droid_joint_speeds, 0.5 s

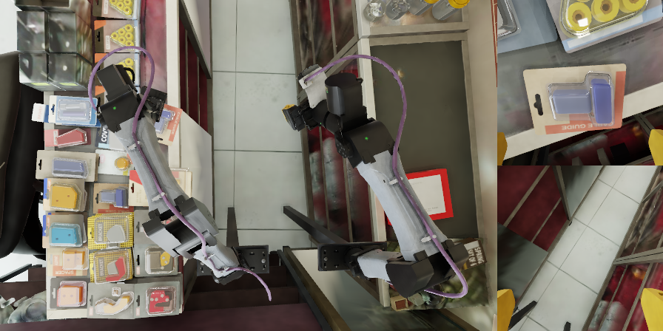R joints 21 105 87 -38 -4 -10, 440 -2 225, 51 27 -82, 52 -86 3, 85. L joints 27 126 111 -67 -1 -44, 404 393 146, 10 6 -99, 94 -32 7, 92. Camera 273 188 974, 1 -6 -100, -1 -100 6

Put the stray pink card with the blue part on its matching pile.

[-0.44, -0.55, -0.41, -0.10, 0.09, 0.29, 0.08, 0.00, -0.01, -0.01, 0.01, 0.00, 0.00, 0.00]
